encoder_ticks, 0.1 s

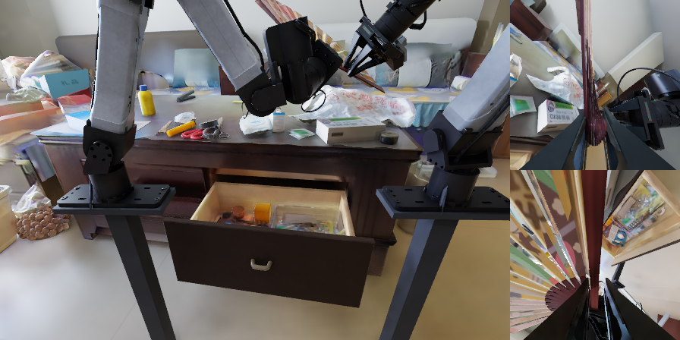R joints 9 68 64 -62 -32 77, 241 -180 736, 26 58 -77, -80 -32 -51, 23. L joints -80 111 51 72 -57 -39, 216 -110 751, 92 -38 12, -33 -55 77, 21. Camera -408 1 801, 89 7 -45, 6 -100 -3
2152,2826,2781,1345,1680,2923,23,1138,3305,2633,2868,1397,1599,21

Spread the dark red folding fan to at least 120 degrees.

2149,2817,2782,1334,1678,2918,23,1141,3312,2626,2860,1390,1608,10
